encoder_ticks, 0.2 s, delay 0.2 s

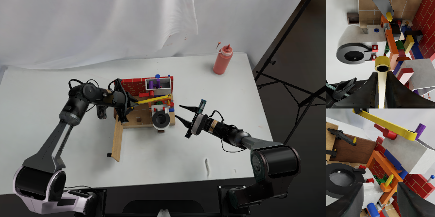R joints 10 98 -30 -55 -66 -6, 327 -84 191, 53 84 -13, 78 -43 45, 39. L joints -14 93 -78 -35 60 -99, 344 98 248, 24 -57 -79, 97 17 17, 8. Camera -7 -10 940, 42 0 -91, -3 -100 -1
2164,3166,1703,1420,1300,1985,39,1889,3103,1157,1649,2735,919,8

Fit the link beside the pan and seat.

2164,3166,1703,1420,1300,1985,40,1867,3152,1162,1698,2714,925,0
